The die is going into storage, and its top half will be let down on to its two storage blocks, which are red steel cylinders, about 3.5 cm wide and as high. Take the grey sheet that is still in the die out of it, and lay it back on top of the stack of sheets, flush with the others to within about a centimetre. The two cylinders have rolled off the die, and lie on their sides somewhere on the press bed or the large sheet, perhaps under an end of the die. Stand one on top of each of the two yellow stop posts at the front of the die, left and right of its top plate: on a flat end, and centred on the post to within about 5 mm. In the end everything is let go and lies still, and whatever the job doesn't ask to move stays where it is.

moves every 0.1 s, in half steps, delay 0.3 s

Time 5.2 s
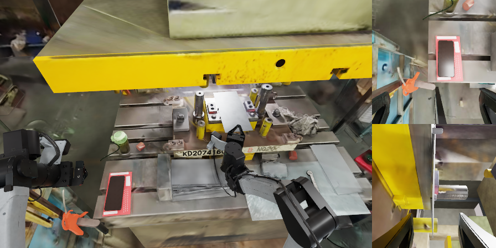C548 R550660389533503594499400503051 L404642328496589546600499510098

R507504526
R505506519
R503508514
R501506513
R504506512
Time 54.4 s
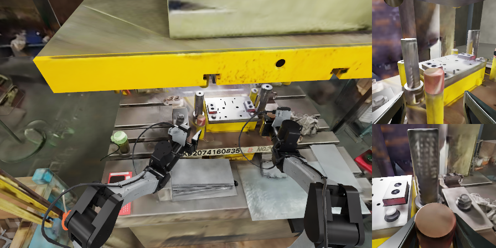C548 R586654404508515599600501492037 L503650386555490583584501445064

R498518499494498500490
R498518499494500500490
R498518499494500500490
R498518499494500500490
R498518499494500500490
R498518499494500500490
R498518499494498500490
R498518499494498500490
R498518499494500500490
R498518499494500500490
R500514500496500500514
R498508499496500500513
R498504499498500499528
R500494500500500500516
R502492494502500501509
R504492491
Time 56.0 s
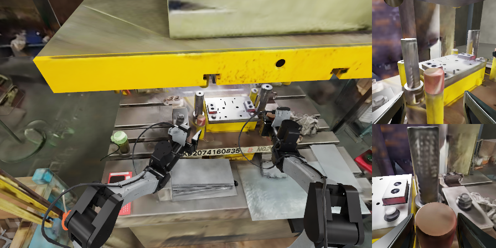C548 R586655404507516598600501492055 L503650386555490583584501445064

R503492486
R502492484
R502488468
R501486453
R499480437
R500476435
R500482442
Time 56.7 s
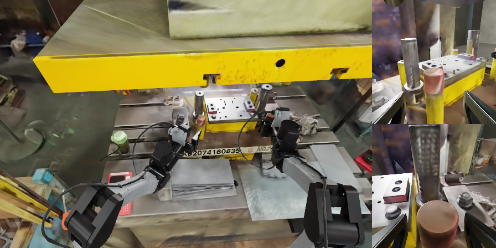C548 R586655403507516598600501492064 L503650386555490583584501445064

R502494458
R501502464
R501506466
R501506464
R501500464
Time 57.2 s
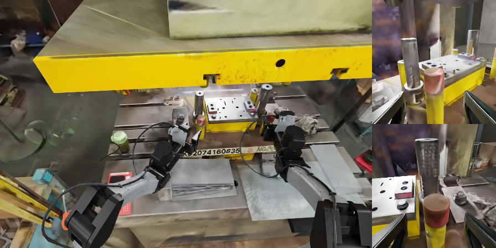C548 R585650394507513599600501493064 L503650386555490583584501445064

R501500466
R501502466
R501504466
R500506472
R502506479
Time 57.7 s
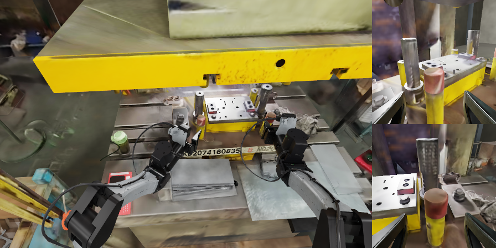C548 R585649390507514599600501493064 L503650386555490583584501445064

R502506484
R502508484
R502508484
R501506486
R501506486
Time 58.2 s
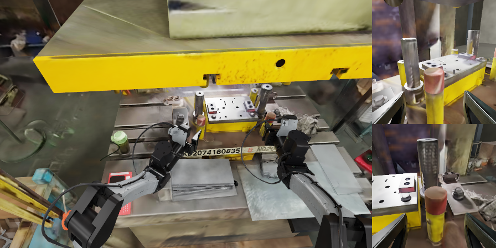C548 R585649388507514599600501493064 L503650386555490583584501445064

R501506486
R501506486
R501506486
R501506486
R501504487
R501502492
R501502496
R503504497
R503504497
